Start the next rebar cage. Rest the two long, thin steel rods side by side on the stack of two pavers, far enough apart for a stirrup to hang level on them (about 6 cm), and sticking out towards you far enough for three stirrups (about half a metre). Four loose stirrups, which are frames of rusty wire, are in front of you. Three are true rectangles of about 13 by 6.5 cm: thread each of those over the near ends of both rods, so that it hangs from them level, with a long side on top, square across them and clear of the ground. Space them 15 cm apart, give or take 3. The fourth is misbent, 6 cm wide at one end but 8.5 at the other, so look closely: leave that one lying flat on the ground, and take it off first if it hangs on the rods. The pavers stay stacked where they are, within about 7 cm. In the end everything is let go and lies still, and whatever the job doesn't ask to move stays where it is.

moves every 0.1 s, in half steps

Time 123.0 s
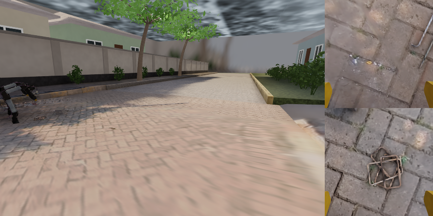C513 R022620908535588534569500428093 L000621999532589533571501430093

L517512501500504500495
L533524500499508503495
L551544491499514503489
L559556484499514503492
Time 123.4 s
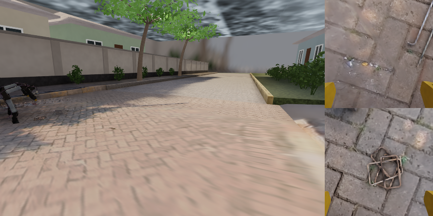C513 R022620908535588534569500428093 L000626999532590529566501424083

L556560481501512502495
L556554481503510501491
L555548479505510497491
L557548478507510496495
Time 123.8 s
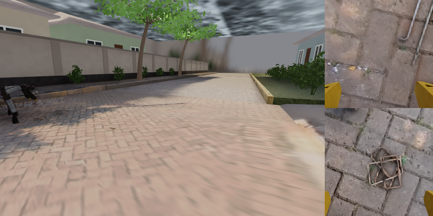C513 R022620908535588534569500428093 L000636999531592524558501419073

L542530487507504496500
L542528487507504493491
L545532485507506493491
L552550474505510497495
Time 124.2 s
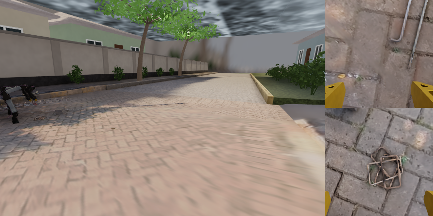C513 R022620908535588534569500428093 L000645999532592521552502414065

L543534482504506495500
L545534485504506495491
L550544485502506496491
L555560474502510499495
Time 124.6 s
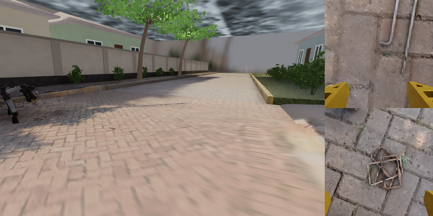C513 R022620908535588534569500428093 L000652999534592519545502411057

L545546481502508499500
L544542484502506496491
L550542482504506495491
L557558473502510496495
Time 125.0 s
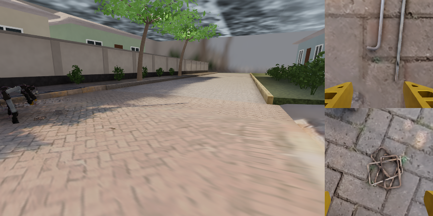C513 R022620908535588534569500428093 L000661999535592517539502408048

L544546479501508497500
L542548485502506496493
L544550484501506494493
L547560477502508496500
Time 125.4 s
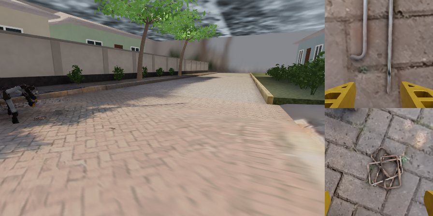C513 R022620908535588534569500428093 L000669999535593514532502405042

L535572480501506497500
L529572489501504494500
L521556496501500494500
L516550499503500493500
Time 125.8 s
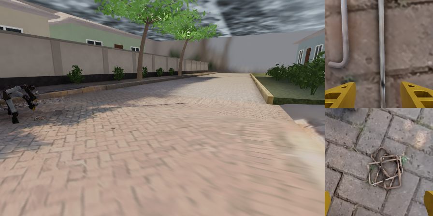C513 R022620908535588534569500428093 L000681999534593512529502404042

L512542500502498492500
L506542501503498493500
L506530501
L507524503
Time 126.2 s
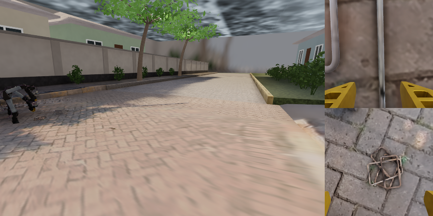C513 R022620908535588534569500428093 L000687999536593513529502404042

L506520501
L502524499
L499524498
L499522498
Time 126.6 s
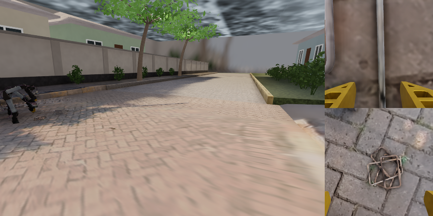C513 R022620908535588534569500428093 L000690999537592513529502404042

L497522499
L496522498
L497518499
L500512500
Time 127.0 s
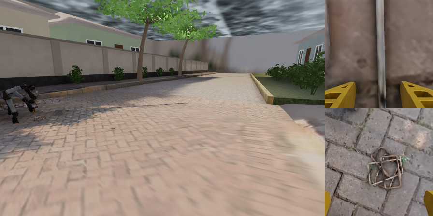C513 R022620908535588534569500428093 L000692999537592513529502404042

L500510500
L497510499
L497510499
L496510498
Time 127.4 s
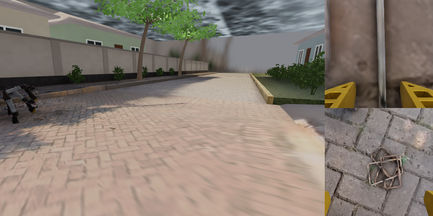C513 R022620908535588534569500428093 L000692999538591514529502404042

L494510499
L493510497
L493510497
L491510496
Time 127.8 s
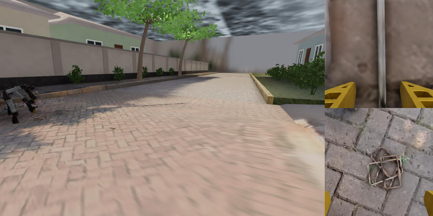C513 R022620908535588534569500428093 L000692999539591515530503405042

L491510496
L491510496496500505460
L491510496496500505460
L491508494496500505480
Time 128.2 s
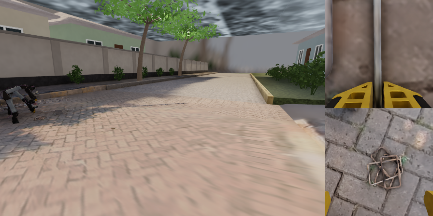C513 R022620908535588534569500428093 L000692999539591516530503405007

L488508496496500505494
L488508496496500505494
L488508493496500505494
L471492488497500507494
L452476481497498507494
L447442477495498508494
